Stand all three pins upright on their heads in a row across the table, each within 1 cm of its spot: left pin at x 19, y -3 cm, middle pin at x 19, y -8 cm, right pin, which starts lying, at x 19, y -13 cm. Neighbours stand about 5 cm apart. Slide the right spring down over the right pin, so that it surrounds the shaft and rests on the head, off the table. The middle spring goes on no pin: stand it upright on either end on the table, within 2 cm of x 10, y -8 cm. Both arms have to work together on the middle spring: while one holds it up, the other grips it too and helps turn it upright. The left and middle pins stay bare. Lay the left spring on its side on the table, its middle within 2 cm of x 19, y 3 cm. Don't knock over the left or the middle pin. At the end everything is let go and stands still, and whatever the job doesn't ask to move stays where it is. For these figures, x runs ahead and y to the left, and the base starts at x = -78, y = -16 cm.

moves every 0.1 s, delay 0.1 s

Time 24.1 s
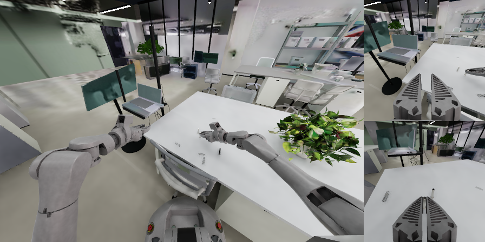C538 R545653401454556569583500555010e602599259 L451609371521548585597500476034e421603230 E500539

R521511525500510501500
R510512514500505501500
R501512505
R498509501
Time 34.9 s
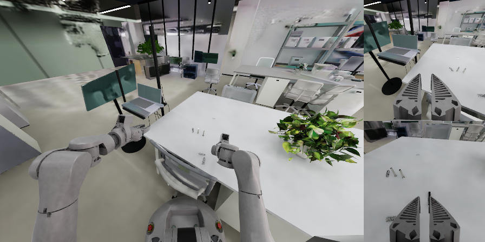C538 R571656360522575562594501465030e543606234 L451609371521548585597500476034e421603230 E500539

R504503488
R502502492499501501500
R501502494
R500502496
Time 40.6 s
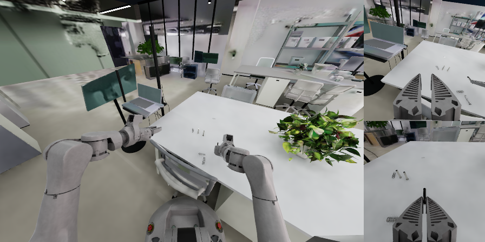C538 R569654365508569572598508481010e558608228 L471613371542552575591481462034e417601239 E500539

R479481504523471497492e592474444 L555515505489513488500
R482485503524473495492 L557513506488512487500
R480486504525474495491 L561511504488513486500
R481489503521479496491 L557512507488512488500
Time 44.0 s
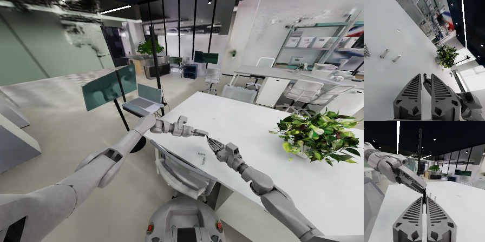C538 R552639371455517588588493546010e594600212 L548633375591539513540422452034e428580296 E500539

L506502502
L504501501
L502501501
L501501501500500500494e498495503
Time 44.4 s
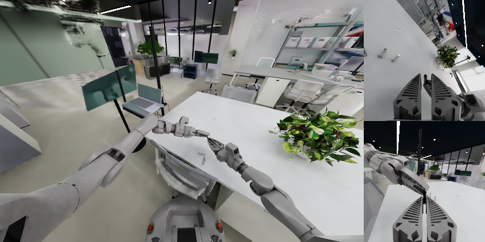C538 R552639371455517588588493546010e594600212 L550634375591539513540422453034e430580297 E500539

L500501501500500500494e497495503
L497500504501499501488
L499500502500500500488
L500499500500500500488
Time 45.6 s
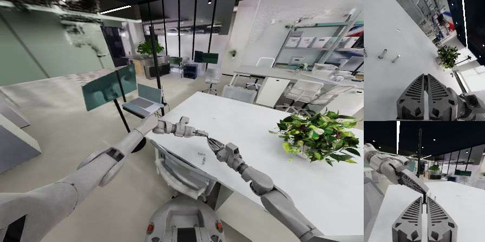C538 R552639371455517588588493546022e594600212 L550634376591539514541422452010e429579298 E500539

hold
R502497495
R504495491
R508492485
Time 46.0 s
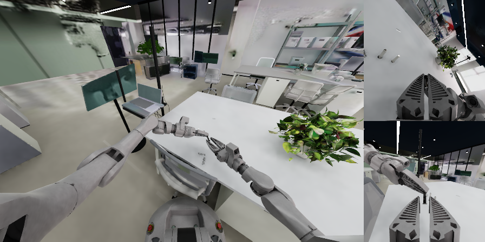C538 R552639370455517588588492546031e595599211 L550634375591539514540422452010e429579297 E500539

R509489480
R506492482
R503495486
R502496491
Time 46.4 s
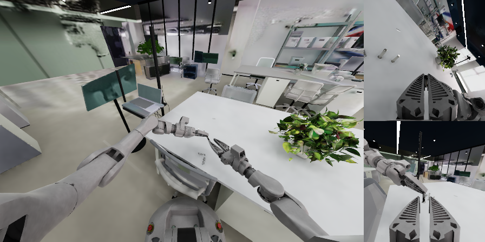C538 R556635364456517588588492546031e597596205 L550634375591539513540422452010e429580297 E500539

R501497494
R501497496
R501497497
R500498498
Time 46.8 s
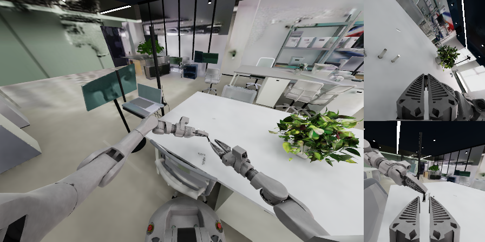C538 R556635362456517588588492546031e597594203 L550634375591539513540422452010e429580297 E500539

R500498499
R500498499
R500498499
R500498500
R500498500
R500498500
R500498500
R500498500
hold
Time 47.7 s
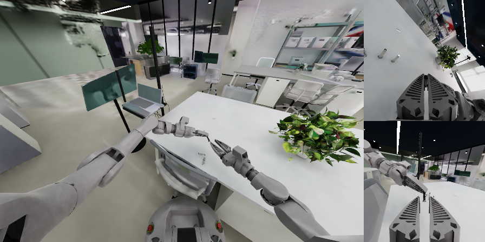C538 R556634362455517588588492546031e597594203 L550634375591539513540422452010e429580297 E500539

hold
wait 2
R506501499499501500500 L503503506505500503500
R511501498497503499500 L506507511510500505500
R524505494492507499500 L515513521522499509500
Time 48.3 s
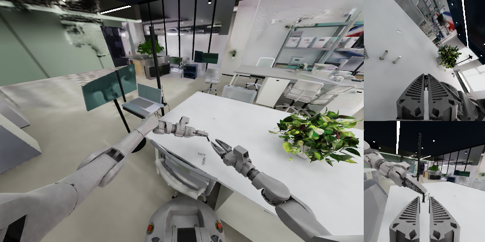C538 R558633362456518588589493545031e598593202 L551635377590541515543425449010e430580297 E500539

R535507491489510500500 L521518531531499514500
R546511487486513499500 L527520533534500517500
R554512485483516499500 L528519537535500519500
R554513484483516499500 L526517534531501517500
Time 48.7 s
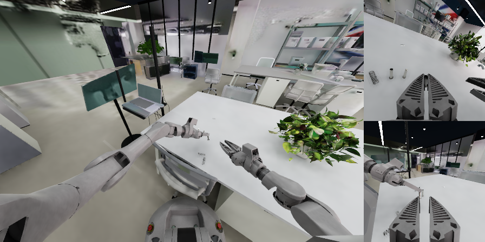C538 R575634360471532590595498531031e600589197 L558646390579550536556466425010e436582298 E500539

R552513484484516499500 L523519531526501516500
R542510487488514499500e494503500 L513516519514500510500
R532508489491511499500e493507503 L508510508505500502500
R523504494494507500500 L502509505
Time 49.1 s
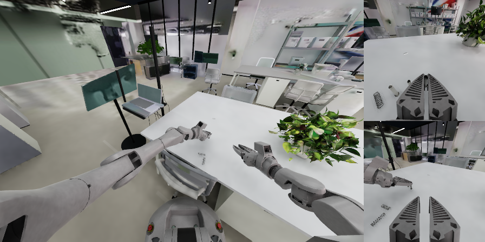C538 R595638354491549587599501510031e600587195 L564655399570552550558500419010e446581301 E500539

R516503497496505500500 L502507501
R511502498498504499500 L502503499
R508501499498503499500 L502502499
R506502499 L502501499
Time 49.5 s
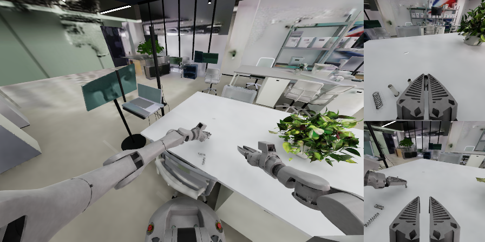C538 R601639353496553585600501504031e600589197 L564657400569551551559501419010e448581301 E500539

R505501499 L501501499
R503501499
R501503499
R501503499 L501501499500500501517
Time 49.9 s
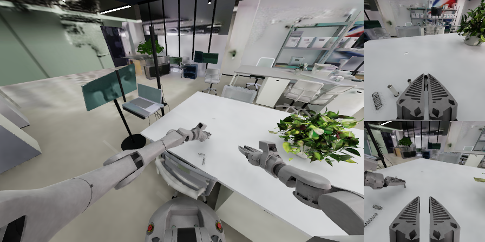C538 R602638353497554584600500503031e600589197 L565657400570551551559501419010e448581301 E500539

R501503499 L501501499500500501517
R501503499 L501500500500500500511
R501503499
R500503499
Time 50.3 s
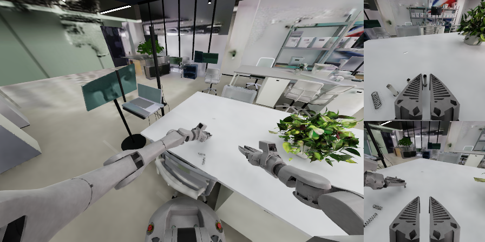C538 R602638353497554584600500503031e600589197 L565658400569551550559501419025e448582301 E500539

R500502499
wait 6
R496502500498498496500 L496494498
R493503500495495492500 L493489496
R487502502491488484500 L480482492
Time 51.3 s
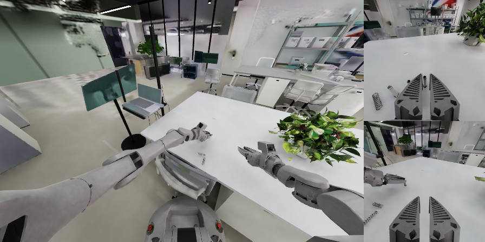C538 R601640352498556582600498505031e602589200 L565656399570551551558501419025e446581300 E500539

R482503503488483477500 L470475490
R476503505485478474500 L452480500499501502500
R475501506484476474500 L439488509
R479497509485473474500 L432490518499501502500
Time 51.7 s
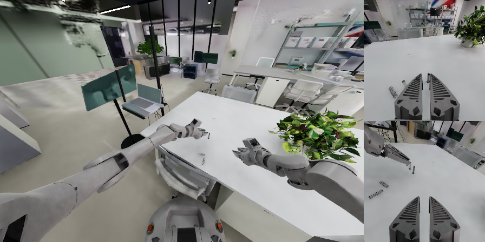C538 R592645350497573568590473533031e617585218 L551646398570551550557501418025e432580298 E500539

R482495511486471475500e544453593 L432492520499502502500
R485494513487470478500e537437591 L431490523500502501505
R491488519488470479500 L430490523500502501505e475484496
R489485523488468481500e507456576 L431490523e480484498
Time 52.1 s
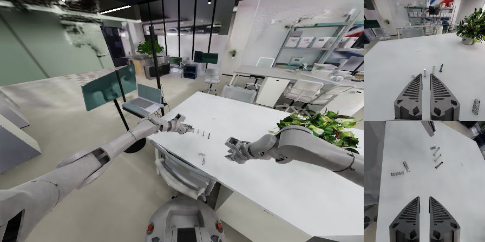C538 R580651347496588547559464573031e630571250 L524643405571553546554501416027e419573297 E500539

R483485523486462481500e499461573 L434493520499501502500
R478486521483455482500e496459570 L442492519499501501500
R475485519480448482500e491460570 L451491518500501501500
R475486516478441482500e487461569 L465493513
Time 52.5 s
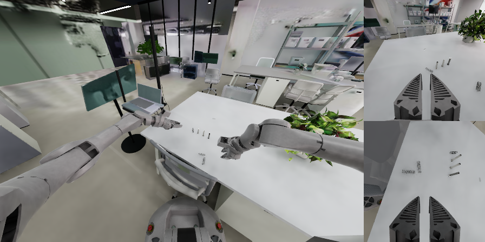C538 R572653350493594533530470591031e630564267 L500640412571555544552500415028e413567297 E500539

R481487513478437482500e481464569 L476495509
R488489510479435484500e476468566 L486498504
R493491512482439488500e470474563 L490499502
R489495512484443495500e465482558 L494500501
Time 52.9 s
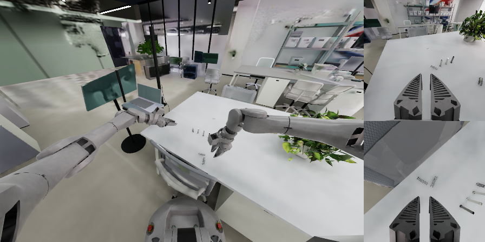C538 R558654351489599505471492595031e624558284 L492638415571555544552501415028e412563298 E500539

R483498510484446501500e456488557 L495500501
R478500507485450506500e450491554 L498500500
R474501506486453509500e442493553
R478499506489462509500e444496543
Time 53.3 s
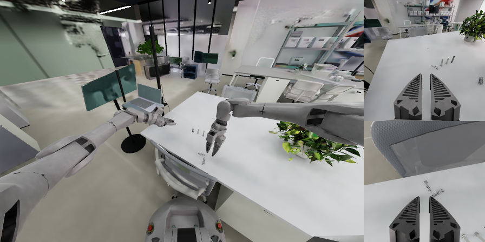C538 R552655352491598482425505566031e612554300 L490638415571555544553501415028e412563299 E500539

R481498506492470509500e448498534
R487497506496481506500e463498522
R491497505499491503500
R494499502499496502500
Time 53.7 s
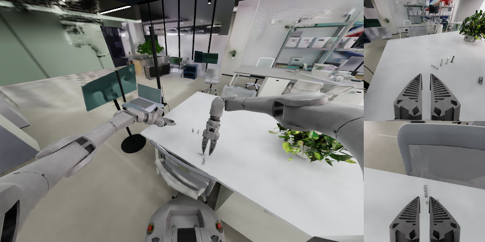C538 R546655353490594469408503538031e596553311 L490638415571555544552501415028e412563299 E500539

R498501499499497501500
Re498493503
Re500491503
R498496504
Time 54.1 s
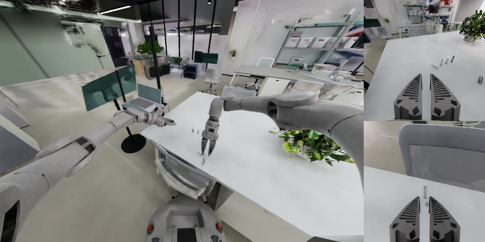C538 R545656353490594467407503535031e593553313 L490638415571555544552501415028e412563299 E500539

R499497502
hold
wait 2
R499506498
R499512497
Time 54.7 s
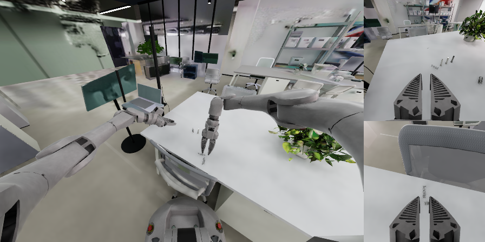C538 R545656353489594468406502535031e593552313 L490638415571555544552501415028e412563299 E500539

R500523494
R499530491e494505500
R499526490e495501501
R495513497
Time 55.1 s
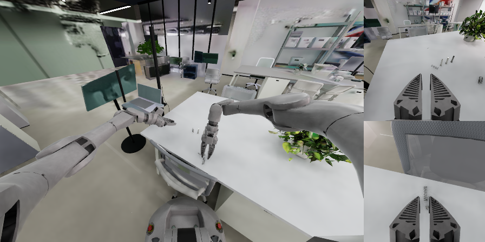C538 R545665350490594467406502535031e592555313 L490638415571555544552501415028e412563299 E500539

R496507499
R500507497
R502506497
R502505498e498494502
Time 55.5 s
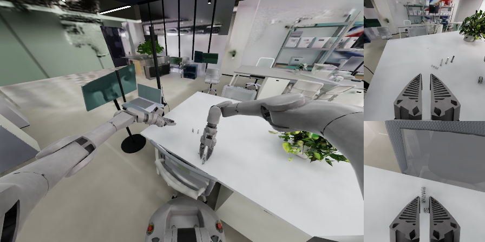C538 R543668350489594468406501535031e591555313 L490638415571555544552501415028e412563299 E500539

R501504498e498494503
R500500500500500500500
R500500500
R505505497
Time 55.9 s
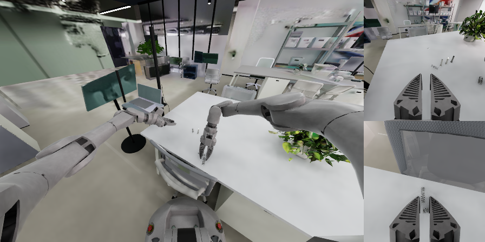C538 R543667350488594467407500536031e591554313 L490638415571555544552501415028e412563299 E500539

R503503498
R502503499
R502503500
R502506500500500499492
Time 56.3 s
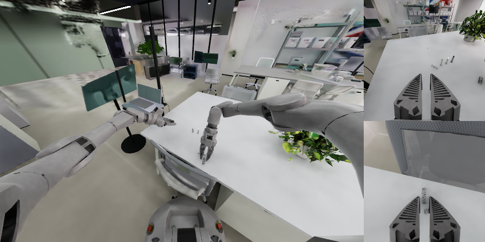C538 R543668349488594467407501536031e591555313 L490638415571555544552501415028e412563299 E500539

R502509500500500499492
R502507499500500499484
R501505499500500499486
R502504500500500499490
